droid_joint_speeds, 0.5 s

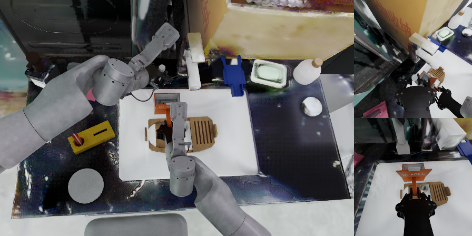R joints 7 25 -40 -112 59 36 -58, 455 -110 143, 76 2 -65, 2 -100 0, 14. L joints -73 18 77 -79 -87 47 21, 571 -80 281, 52 -48 -71, -69 -73 -1, 17. Camera 161 -5 1012, 34 -14 -93, -7 -99 13

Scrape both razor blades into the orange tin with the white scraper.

[-0.08, 0.32, 0.02, -0.24, 0.01, 0.10, 0.34, 1.00, 0.26, 0.38, -0.20, -0.70, -0.44, -0.06, 0.82, 1.00]
